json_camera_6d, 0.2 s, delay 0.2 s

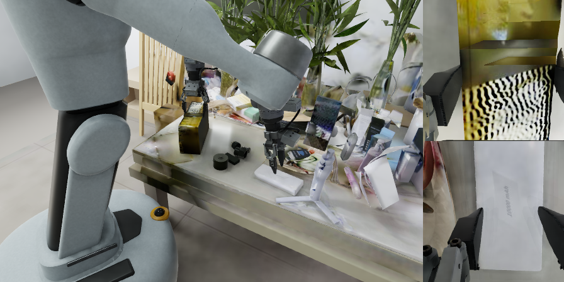R 226 89 917, 20 90 39, -60 43 -67, 50. L -69 -104 1101, -3 93 36, -99 -8 13, 74. Camera 631, 0 -84 -54
{"right": {"position": [0.226, 0.089, 0.917], "rotation": [0.770, 0.102, -0.630, -0.604, 0.431, -0.670], "gripper": 0.050}, "left": {"position": [-0.069, -0.104, 1.101], "rotation": [-0.148, 0.353, -0.924, -0.988, -0.082, 0.127], "gripper": 0.074}}

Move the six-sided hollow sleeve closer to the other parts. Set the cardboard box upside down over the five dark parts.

{"right": {"position": [0.226, 0.088, 0.918], "rotation": [0.770, 0.100, -0.630, -0.604, 0.432, -0.670], "gripper": 0.050}, "left": {"position": [-0.071, -0.132, 1.072], "rotation": [-0.227, 0.341, -0.912, -0.969, 0.012, 0.246], "gripper": 0.067}}
